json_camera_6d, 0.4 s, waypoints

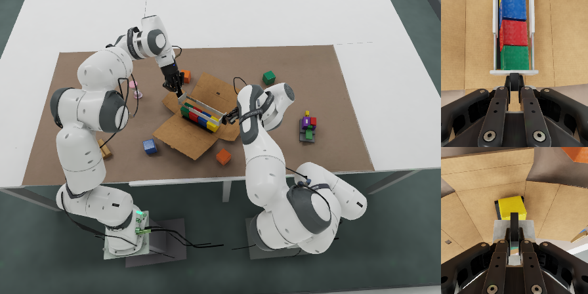R 25 -130 1158, -62 20 76, -50 65 -57, 13. L -196 -252 1225, 25 76 61, -53 63 -57, 13. Camera 1111, 1 -43 -90
{"right": {"position": [0.025, -0.130, 1.158], "rotation": [0.605, 0.737, 0.301, -0.503, 0.647, -0.573], "gripper": 0.013}, "left": {"position": [-0.196, -0.252, 1.225], "rotation": [0.812, 0.181, -0.555, -0.530, 0.628, -0.570], "gripper": 0.013}}

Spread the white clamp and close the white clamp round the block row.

{"right": {"position": [0.038, -0.109, 1.176], "rotation": [0.617, 0.738, 0.273, -0.508, 0.639, -0.578], "gripper": 0.000}, "left": {"position": [-0.225, -0.254, 1.241], "rotation": [0.824, 0.180, -0.537, -0.514, 0.636, -0.576], "gripper": 0.000}}
